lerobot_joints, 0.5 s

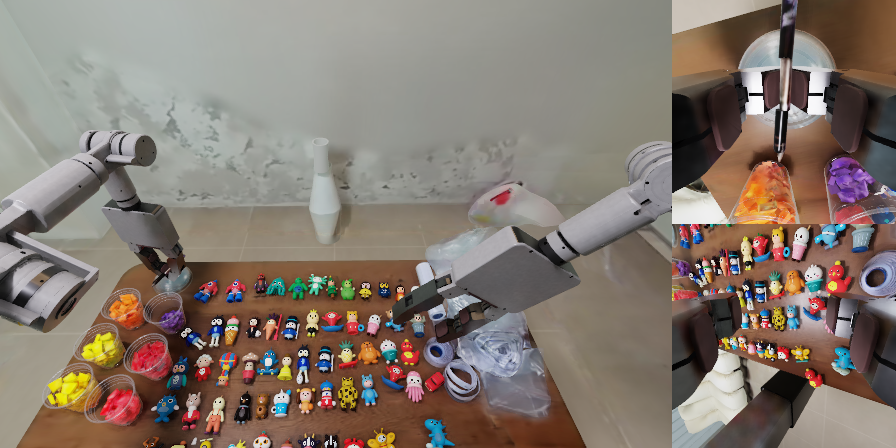R joints -40 41 53 -113 91 90 57, 401 -169 200, 6 54 -84, -9 -84 -54, 101. L joints -149 -81 123 -36 -33 89 1, 671 506 17, 0 0 -100, -24 -97 0, 14. Torso joints 314. Base. Camera 60 1 801, 73 0 -68, 0 -100 -1
{"right_j1.pos": -39.8, "right_j2.pos": 41.5, "right_j3.pos": 53.1, "right_j4.pos": -112.6, "right_j5.pos": 91.2, "right_j6.pos": 90.1, "right_j7.pos": 56.7, "right_grip.pos": 100, "left_j1.pos": -149.2, "left_j2.pos": -80.8, "left_j3.pos": 122.9, "left_j4.pos": -35.9, "left_j5.pos": -32.9, "left_j6.pos": 89.2, "left_j7.pos": 1.4, "left_grip.pos": 14, "t1.pos": 314.0, "forward.pos": 0.0, "left.pos": 0.0, "turn_left.pos": 0.0}

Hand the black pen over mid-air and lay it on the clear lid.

{"right_j1.pos": -39.8, "right_j2.pos": 41.5, "right_j3.pos": 53.1, "right_j4.pos": -112.6, "right_j5.pos": 91.2, "right_j6.pos": 90.1, "right_j7.pos": 56.7, "right_grip.pos": 100, "left_j1.pos": -149.3, "left_j2.pos": -80.8, "left_j3.pos": 122.9, "left_j4.pos": -36.2, "left_j5.pos": -32.9, "left_j6.pos": 89.6, "left_j7.pos": 1.5, "left_grip.pos": 30, "t1.pos": 314.0, "forward.pos": 0.0, "left.pos": 0.0, "turn_left.pos": 0.0}
